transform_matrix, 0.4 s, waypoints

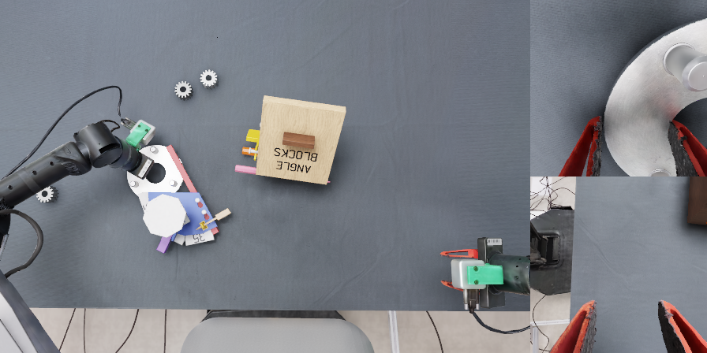R 195 -313 262, 2 56 -83, 100 -3 0, 40. L 430 316 18, 1 0 -100, -52 -86 -1, 44. Camera 279 0 995, 11 1 -99, -2 -100 -1
right matrix: 0.030 0.999 0.015 0.195 0.826 -0.033 0.563 -0.313 0.563 -0.004 -0.826 0.262; gripper: 0.040
left matrix: 0.857 -0.515 0.009 0.430 -0.515 -0.857 0.002 0.316 0.007 -0.006 -1.000 0.018; gripper: 0.044

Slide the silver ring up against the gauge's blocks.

left matrix: 0.852 -0.523 0.011 0.428 -0.523 -0.852 -0.001 0.308 0.010 -0.005 -1.000 0.016; gripper: 0.000
